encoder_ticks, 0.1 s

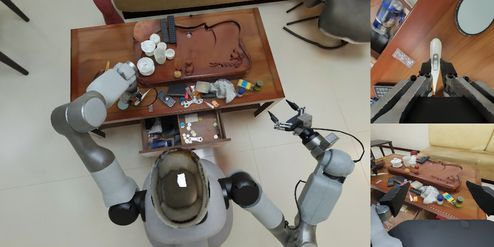R joints -119 54 122 121 64 -35 -57, 297 -443 608, 89 38 -25, 40 -92 2, 92. L joints 108 80 -44 -84 64 -41 -30, 524 191 335, 0 -1 -100, 74 67 -1, 15. Camera 71 -14 1398, 25 -4 -97, -14 -99 0
691,2666,3432,3430,2781,1653,1397,92,3278,2958,1548,1088,2778,1580,1711,15

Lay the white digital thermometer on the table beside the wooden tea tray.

691,2666,3432,3430,2781,1653,1397,92,3309,2957,1555,1100,2773,1596,1727,0
